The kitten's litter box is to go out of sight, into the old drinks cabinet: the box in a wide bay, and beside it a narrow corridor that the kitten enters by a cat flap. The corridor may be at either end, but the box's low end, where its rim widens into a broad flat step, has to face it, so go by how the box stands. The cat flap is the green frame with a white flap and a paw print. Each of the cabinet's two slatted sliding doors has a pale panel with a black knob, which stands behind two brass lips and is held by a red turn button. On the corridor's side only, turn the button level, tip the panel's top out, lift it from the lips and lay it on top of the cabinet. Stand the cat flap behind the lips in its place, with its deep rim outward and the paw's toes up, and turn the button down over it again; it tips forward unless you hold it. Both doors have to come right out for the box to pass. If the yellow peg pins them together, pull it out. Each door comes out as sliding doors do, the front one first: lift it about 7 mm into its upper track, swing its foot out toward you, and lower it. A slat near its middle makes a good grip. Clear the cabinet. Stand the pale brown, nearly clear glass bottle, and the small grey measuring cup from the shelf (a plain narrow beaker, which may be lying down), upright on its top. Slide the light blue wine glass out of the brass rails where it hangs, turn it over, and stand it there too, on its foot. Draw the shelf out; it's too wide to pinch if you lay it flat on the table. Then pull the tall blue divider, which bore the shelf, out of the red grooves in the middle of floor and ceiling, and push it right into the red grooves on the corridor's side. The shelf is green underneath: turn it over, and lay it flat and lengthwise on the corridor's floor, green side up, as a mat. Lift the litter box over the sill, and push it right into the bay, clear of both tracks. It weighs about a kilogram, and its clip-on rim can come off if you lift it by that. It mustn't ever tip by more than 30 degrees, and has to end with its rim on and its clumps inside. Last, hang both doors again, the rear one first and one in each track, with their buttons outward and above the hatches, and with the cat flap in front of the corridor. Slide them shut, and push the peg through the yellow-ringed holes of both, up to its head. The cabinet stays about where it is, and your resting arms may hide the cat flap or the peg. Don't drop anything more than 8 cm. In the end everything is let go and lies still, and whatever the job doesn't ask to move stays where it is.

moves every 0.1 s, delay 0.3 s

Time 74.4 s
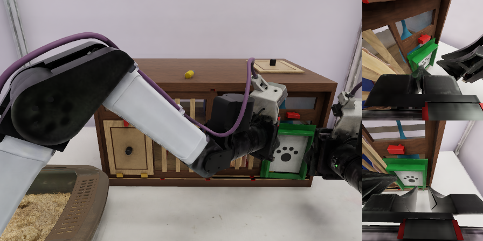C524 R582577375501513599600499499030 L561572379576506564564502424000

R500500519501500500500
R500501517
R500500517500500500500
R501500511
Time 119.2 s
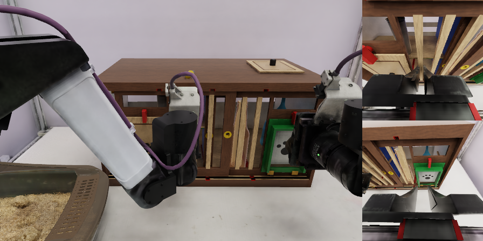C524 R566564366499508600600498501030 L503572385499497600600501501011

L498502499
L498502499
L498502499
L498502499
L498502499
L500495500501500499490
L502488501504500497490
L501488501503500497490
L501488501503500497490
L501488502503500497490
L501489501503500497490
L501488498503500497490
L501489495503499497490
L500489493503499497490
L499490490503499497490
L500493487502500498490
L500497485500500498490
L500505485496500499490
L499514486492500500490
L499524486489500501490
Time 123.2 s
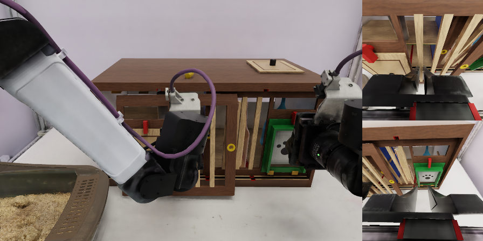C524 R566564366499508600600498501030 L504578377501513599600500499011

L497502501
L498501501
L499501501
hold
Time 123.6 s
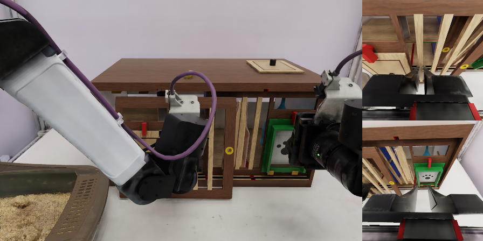C524 R566564366499508600600498501030 L504579376500514599600502500011

hold
hold
L501505489496499501490
L501509478493498502490
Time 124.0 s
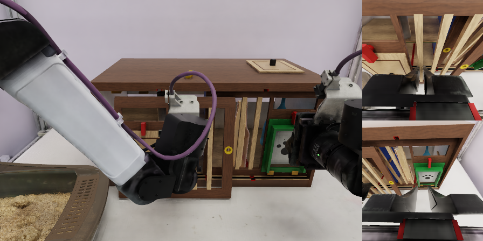C524 R566564366499508600600498501030 L503579376499514599600502501011

L503510468490498504490
L506507461488500505490
L503496462486501507490
L498484465484501509490
L493470473485500508490
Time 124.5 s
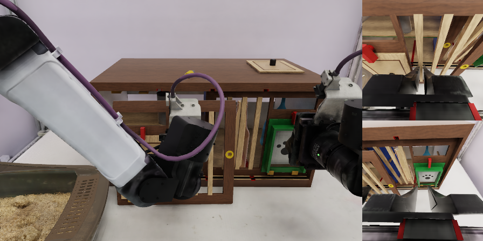C524 R566564366499508600600498501030 L504580371497517598600502503011

L492460478487499505490
L492455481488499503490
L493467484490500503490
L493469483490501503490
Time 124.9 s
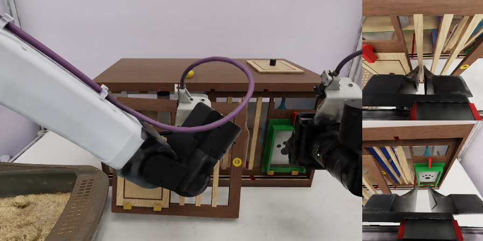C524 R566564366499508600600498501030 L505574362497528596600507501011

L493468483490501503490
L495459482489501502490
L497460485492501500490
L486461487493501498490
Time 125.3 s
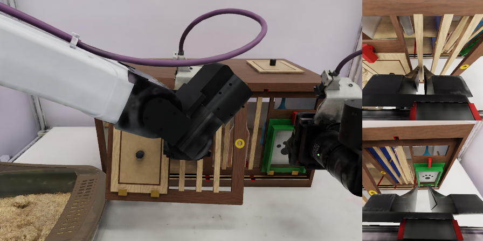C524 R566564366499508600600498501030 L505563359496535594600508501011

L474465488494502498490
L470468490495503498490
L463470494497503497490
L456478500499502497490
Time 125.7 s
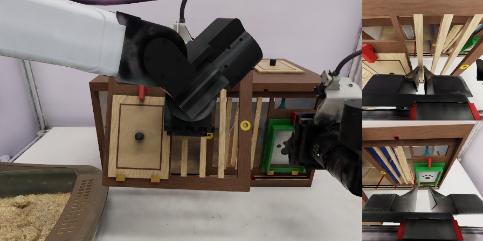C524 R566564366499508600600498501030 L505552356498541591600506499011

L453490501
L452501500498503503490
L457503500497504503490
L458504500497505502490
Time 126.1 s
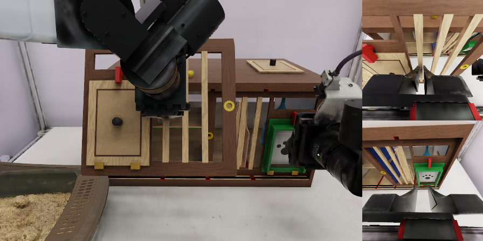C524 R566564366499508600600498501030 L494543354502542591600500498011

L472501500498505501490
L473500500498506501490
L472500500498507501490
L465503500498507501490
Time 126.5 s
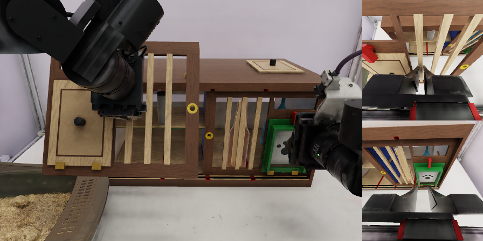C524 R566564366499508600600498501030 L478544354500543590600502498011

R494496503504501503500 L459502500498507500490
R489492506509503505500 L461499499499508500490
R486488508513504506500 L467499500499510499490
R478496508513503506500 L469500501499510500490
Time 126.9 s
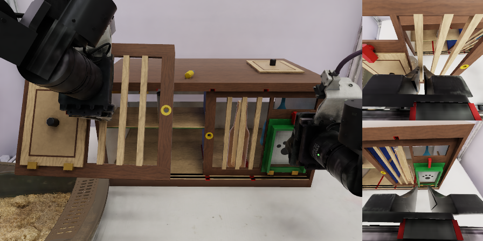C524 R566564366499508600600498501030 L466545354501545589600503497011

R475506507511503505500 L471500502500509500490
R472513506510503505500 L470498503500509499490
R481507503509503505500 L482498503501509499490
R490502511507503504500 L481496504501509499490
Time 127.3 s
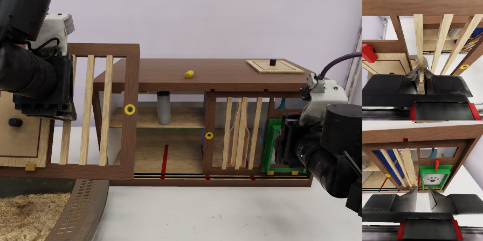C524 R559565370498502600600499502030 L451544353501546589600503497011

R496496521506503503500 L480497504501510499490
R495501530503501501500 L472496505502509499490
R495504527 L478496504502508499490
R497502520 L482497507502510500490
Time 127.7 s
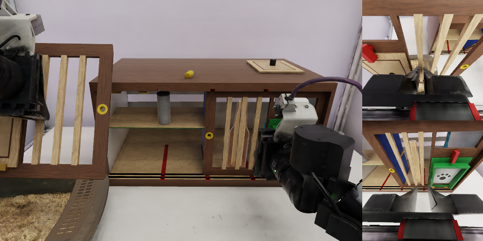C524 R551572372497500600600498503030 L439545354500547588600503499011

R498497515502499500500 L483497511501511500490
R500495516502500500500 L475498514500509500490
R501497514 L476496514501507500490
R501499509 L486496525498507500490
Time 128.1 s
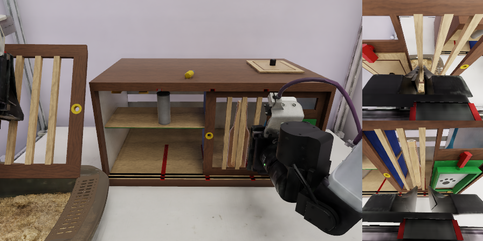C524 R550575380498500600600497502030 L427545354497548588600503502011

R500501503 L493495536496506499490
L493493545495503500490
L494491537
L498495538496501500490
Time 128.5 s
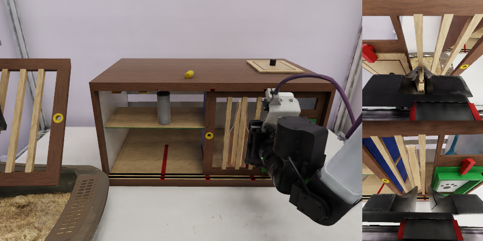C524 R550574384499499600600497501030 L416551357495556583600502504011

L501496540495501500490
L502497548492502499490
L503504550489501498490
L503510545486500497490
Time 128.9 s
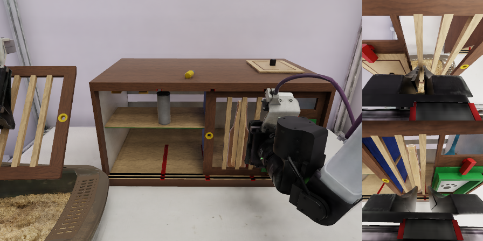C524 R550574384498499600600497502030 L414555366496565576600502504011

R501499501 L505510540486500497490
L505509539486500497490
L505509539486500497490
L505509539486500497490
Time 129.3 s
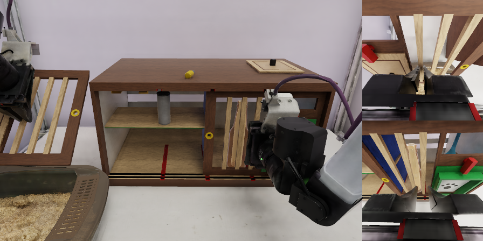C524 R550574384498499600600497502030 L414558382496574567600503502011

L505518534486500497490
L505527527485500497490
L505533521484500497490
L505538514484500497490
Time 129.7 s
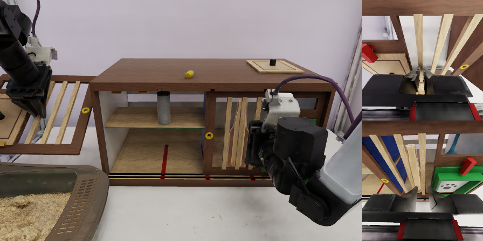C524 R550574384498499600600497502030 L414563397497582557600504501011

L505540509485500497490
L506542504485499497490
L506527500489499497490
L506527502489499497490
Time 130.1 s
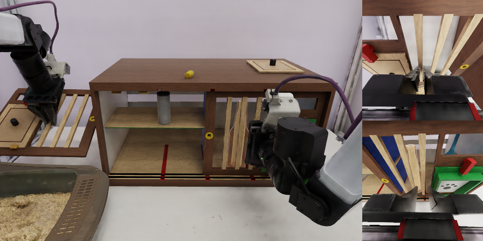C524 R550574384498499600600497502030 L414574406497589545600504500011

L506529502488499497490
L506529504488499497490
L507532501488499497490
L508531495487499496490
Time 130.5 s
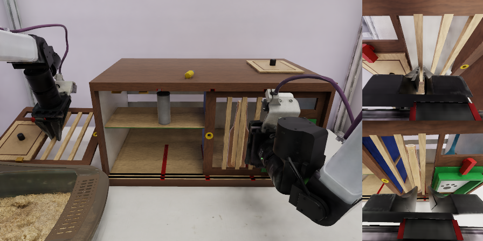C524 R550574384498499600600497502030 L414586407497594534600503500011

L507525492487499496490
L506521494488499497490
L506520491488499497490
L507522487486499497490
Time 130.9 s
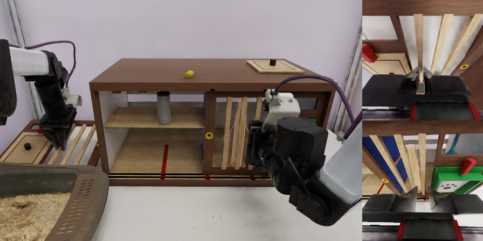C524 R550574384498499600600497502030 L414597411497597526600503499011

L507522489487499497490
L507521494489499497490
L507514492491499497490
L507508490493499497490
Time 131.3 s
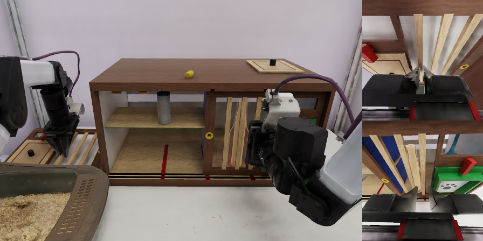C524 R550574384498499600600497502030 L413604412497598520600503499011

L507505490495499497490
L507504490495499498490
L507504490495499498516
L507504490495499497516
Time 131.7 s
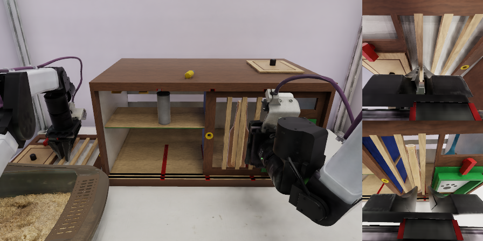C524 R550574384498499600600497502030 L413607413498599516600503499011

L507504490495499498514
L506504490495499497500
L504504491495499498500
L503504493496499498500
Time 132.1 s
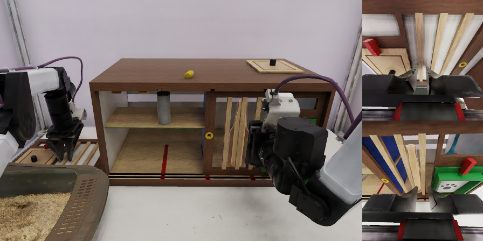C524 R550574384498499600600497502030 L414607413497599516600503499025

L501504496
L501502500
L500500502
L500491507508501499500
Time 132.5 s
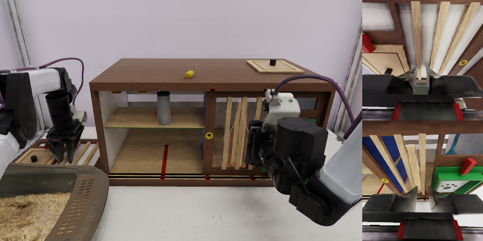C524 R550574384498499600600497502030 L415608410498599511600502500026

L499483510513501500500
L500478512517501500500
L500478516516501500500
L499475517515501500500
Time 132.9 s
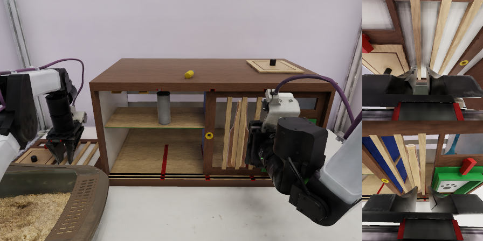C524 R550574384498499600600497502030 L415608410498599511600502500026

L500473513513501500500
L501473505510501500500
L500472502509501500500
L500471503509501500500
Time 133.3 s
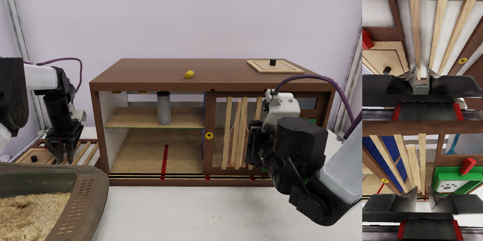C524 R550574384498499600600497502030 L415607409498599517600502500026

L500473503508501500500
L500474502508501500500
L500476503508501500500
L500479503507501500500
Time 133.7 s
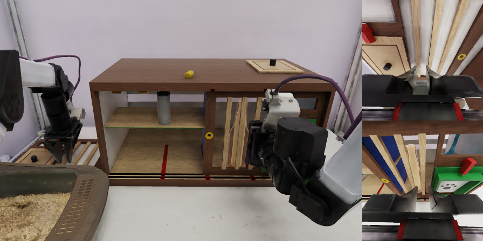C524 R550574384498499600600497502030 L415604408498598518600502500026

L499479507508501500500
L499481508508501500500
L499481508508501500500
L499481507507501500500
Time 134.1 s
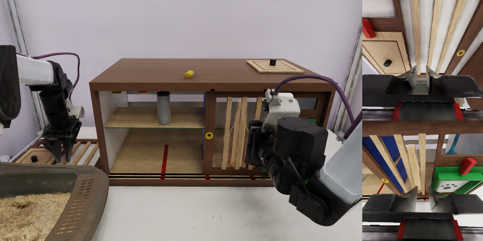C524 R550574384498499600600497502030 L416603406498598518600502500026

L499482507507501500500
L499486506505501500500
L499494504
L499502500
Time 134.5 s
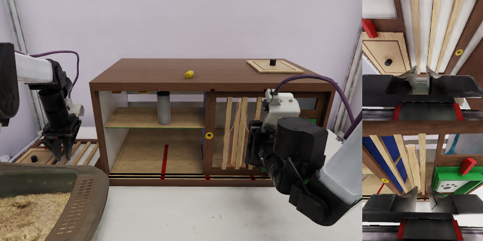C524 R550574384498499600600497502030 L416601407499598521600501500026

L499506499
L499506499
L498505499
L499505499
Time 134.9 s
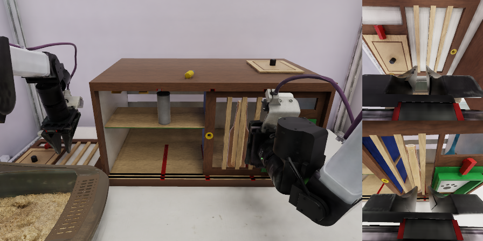C524 R550574384498499600600497502030 L416597409499597526600501500026

L499505499
L499505499
L499505499
L499505499
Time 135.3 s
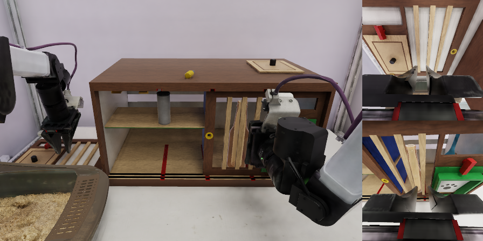C524 R550574384498499600600497502030 L416597409499597526600501499026

L499504499
L499501499
hold
hold
hold
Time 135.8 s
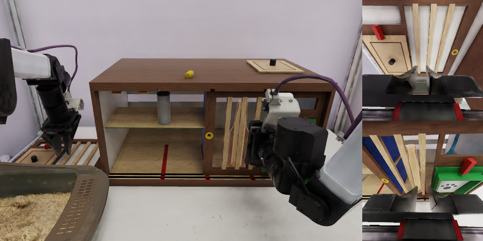C524 R550574384498499600600497502030 L416598408499597525600501499026

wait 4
R498500506
R496501511
R496501513
R497501513
R498501510
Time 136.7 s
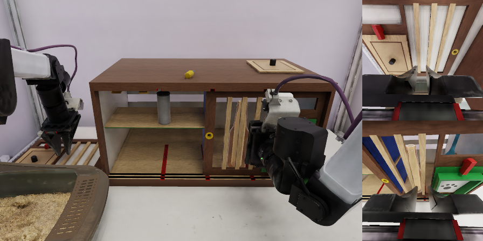C524 R550574384498499600600497502030 L416598408499597525600501500026

R498500510
R497501510
R498501507
R499501504
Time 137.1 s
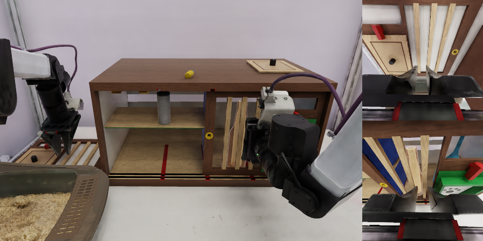C524 R549574388499498600600498501030 L416598408499597525600501500026

R503501502
R506501502
R506500502
R504500501
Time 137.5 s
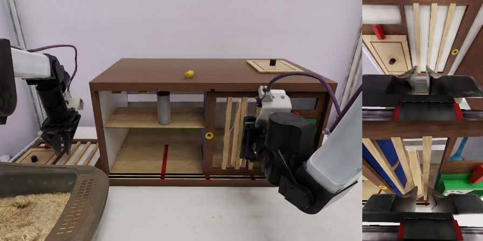C524 R549574390498499600600497502030 L416598408499597525600501500026

R500500499
hold
hold
hold
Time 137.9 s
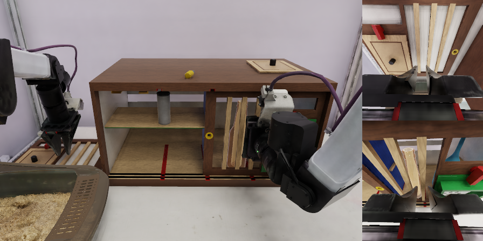C524 R550574391499499600600497501030 L416598408499597525600501500026

R500500499500500500470
R500500499500500500470
R500500499500500501481
R500500499500500500490
R501500499500500500490
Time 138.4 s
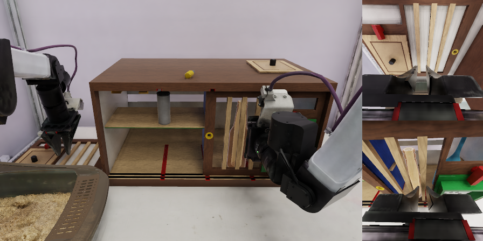C524 R550574391499499600600497501015 L416598408499597525600501500026

R500500499500500500490
R495500499500501500490
R489501499499502500490
R485500499
R480500500
R479500500
R480500500
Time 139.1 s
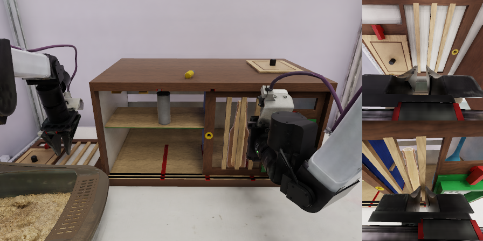C524 R550574390499499600600498501011 L416598408499597525600501500026

R483500500
R484495501501499500490
R482491501501498501490
R483491501
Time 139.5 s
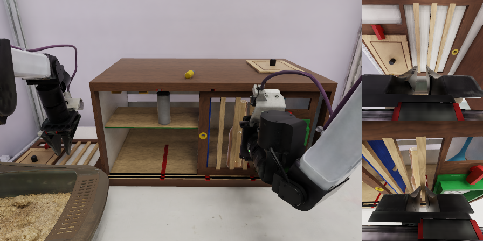C524 R546574390501500600600498499011 L416598408499597525600501500026

R485492501
R488492501
R490492501
R490492501
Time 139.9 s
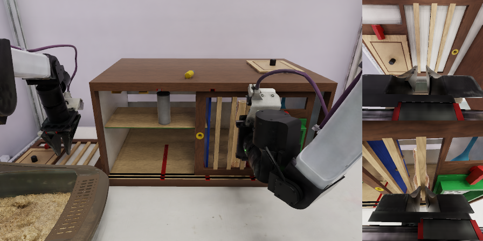C524 R544574390501501600600497499011 L416598408499597525600501500026

R490492501
R491492501
R494493501
R497493501503499502490
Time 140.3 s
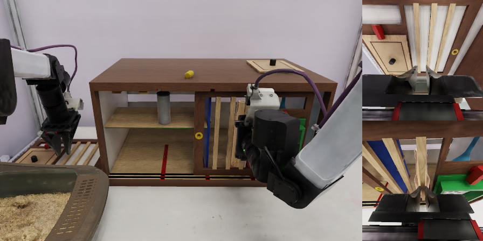C524 R543574390500501600600497500011 L416598408499597525600501500026

R498493501503500502490
R498493501503500502490
R499493501503500502490
R499493501503500502490
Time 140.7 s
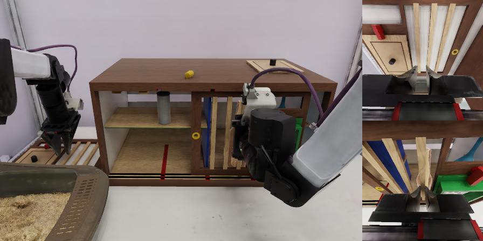C524 R542574390499502600600497501011 L416598408499597525600501500026

R499494501503500502490
R499494501503500502490
R499494501
R500494501
R500494501
R500495501
R501495501
R501496501
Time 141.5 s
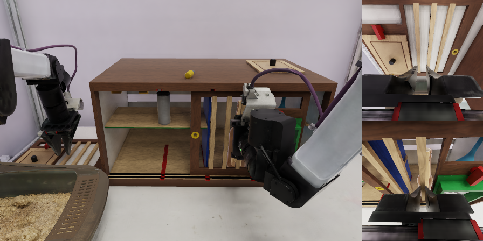C524 R541574390499501600600497501011 L416598408499597525600501500026

R501496501
R501496501
R501497501
R501497501
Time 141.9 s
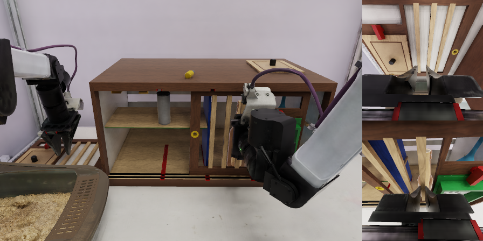C524 R541573390499500600600498501011 L416598408499597525600501500026

R501497501
R501497501
R501497501
R501497501
R501498501
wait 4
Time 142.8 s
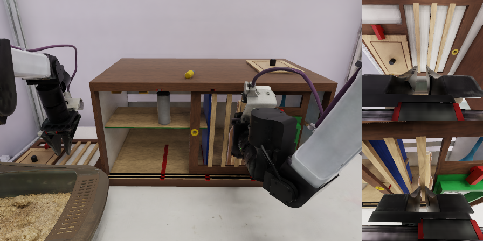C524 R541572391499499600600499501011 L416598408499597525600501500026

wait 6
R500495501501500500490
R500488501504500501490
R499486502504500501490
R498484502505500502490
R498485502505500502490
R498485502505500503490
R498486502505500503490
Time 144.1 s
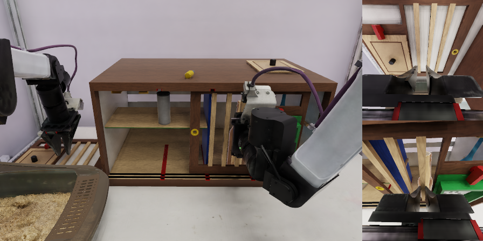C524 R541572391499498600600498501011 L416598408499597525600501500026

R498485502505500503490
R499485498505500503490
R500485495505500503490
R500486492505500503490
R500486489504500503490
R500489485503500503490
R500491482503500502490
R500499480499500501490
R500507481495499500490
R500519483489499500490
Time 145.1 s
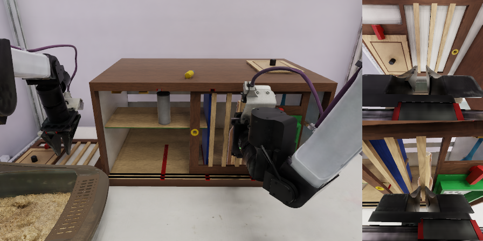C524 R541572390499498600600498501011 L416598408499597525600501500026

R500530485486499499490
R501533486486499499490
R501539486485499498490
R503542486485499496490
